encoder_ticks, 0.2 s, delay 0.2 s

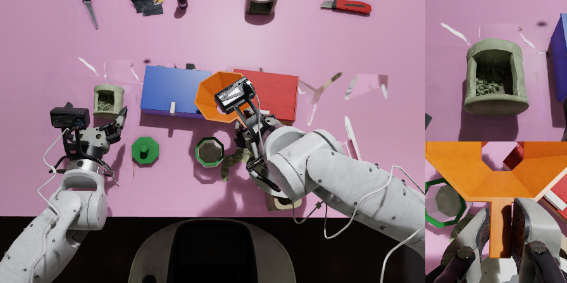R joints -40 -49 26 -118 -40 31 66, 406 -59 161, 46 33 -82, 57 -82 -1, 17. L joints 95 -53 -62 -104 54 30 1, 448 270 105, 95 0 -31, 0 -100 0, 111. Camera 229 3 925, 17 0 -98, 2 -100 0
1593,1495,2346,707,1593,2399,2798,17,3123,1445,1343,862,2658,2390,2057,111

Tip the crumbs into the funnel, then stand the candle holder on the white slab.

1577,1499,2327,666,1568,2438,2801,0,3123,1445,1344,862,2658,2390,2057,112
